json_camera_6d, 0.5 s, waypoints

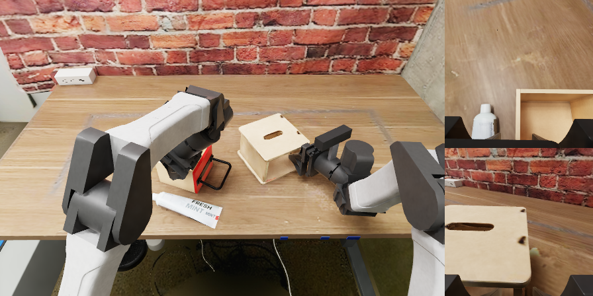R 218 22 776, -47 -50 72, 88 -36 32, 40. L -115 60 686, -62 35 70, 37 -66 66, 41. Camera 608, 0 -70 -72
{"right": {"position": [0.218, 0.022, 0.776], "rotation": [-0.097, -0.785, -0.612, 0.875, -0.360, 0.323], "gripper": 0.040}, "left": {"position": [-0.115, 0.060, 0.686], "rotation": [-0.692, -0.665, -0.279, 0.368, -0.659, 0.656], "gripper": 0.041}}

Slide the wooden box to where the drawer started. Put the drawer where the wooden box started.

{"right": {"position": [0.220, 0.026, 0.780], "rotation": [-0.084, -0.798, -0.597, 0.885, -0.334, 0.323], "gripper": 0.042}, "left": {"position": [-0.115, 0.059, 0.687], "rotation": [-0.697, -0.658, -0.286, 0.362, -0.667, 0.651], "gripper": 0.042}}
